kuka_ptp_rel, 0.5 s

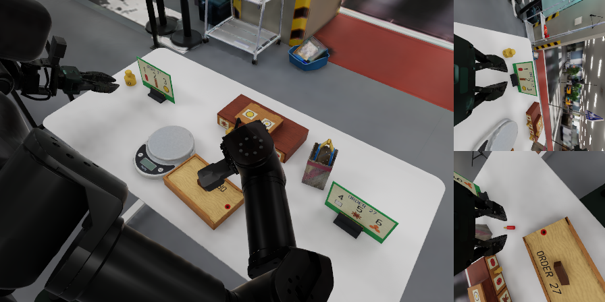R joints -32 -49 47 -106 56 -16 83, 447 -250 58, 27 -15 -95, 50 86 0, 42. L joints 34 49 17 -114 44 17 -11, 445 383 106, 84 -27 -47, -31 -95 0, 29. Camera 5 -475 805, 50 41 -76, 64 -77 0

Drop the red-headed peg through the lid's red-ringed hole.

R: PTP_REL {A1 -0.52, A2 2.30, A3 2.17, A4 7.80, A5 3.65, A6 -2.28, A7 -6.11}
R: GRIP(41.8)
L: GRIP(30.0)
